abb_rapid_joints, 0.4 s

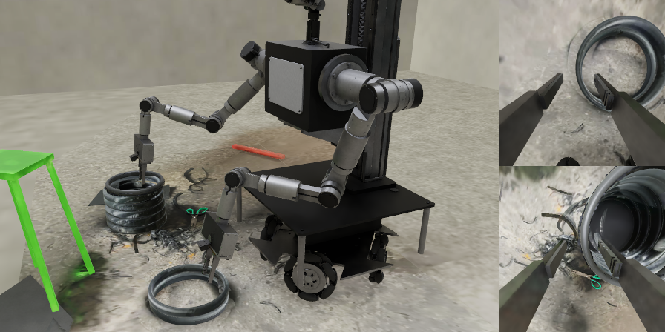R joints 128 -64 -66 -61 8 100 -34, 518 -589 245, 13 0 -99, 2 -100 0, 44. L joints -88 -117 134 -76 33 83 -46, 467 85 168, 29 1 -96, 1 -100 -1, 43. Torso joints 102. Base. Camera 852 1259 967, -38 -86 -34, -91 41 0
T_ROB_R: MoveAbsJ [128.1,-64.1,-66.2,-61.0,8.4,99.5,-33.8], vmax, fine, tool0;
T_ROB_R: g_MoveTo 43.7;
T_ROB_L: MoveAbsJ [-88.4,-117.1,134.1,-75.8,32.6,82.6,-46.2], vmax, fine, tool0;
T_ROB_L: g_MoveTo 43.3;
Set_torso [101.8];
Set_base [0.0,0.0,0.0];

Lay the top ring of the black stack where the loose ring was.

T_ROB_R: MoveAbsJ [127.7,-65.0,-66.2,-53.7,7.8,91.7,-34.3], vmax, fine, tool0;
T_ROB_R: g_MoveTo 44.0;
T_ROB_L: g_MoveTo 43.6;
